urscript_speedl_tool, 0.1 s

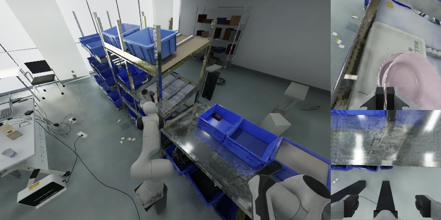R 500 713 115, 1 100 1, 67 0 -74, 78. L -185 872 1158, 11 82 56, 53 -53 66, 3. Camera 1045, 0 67 75, 100 0 0

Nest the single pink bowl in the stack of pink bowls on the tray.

speedl(in_tool([0.000, 0.000, 0.000, 0.00, 0.00, 0.00]), a=5) # right
rq_move(0) # right
speedl(in_tool([-0.008, -0.010, 0.023, 0.00, 0.00, 0.00]), a=5) # left
rq_move(255) # left
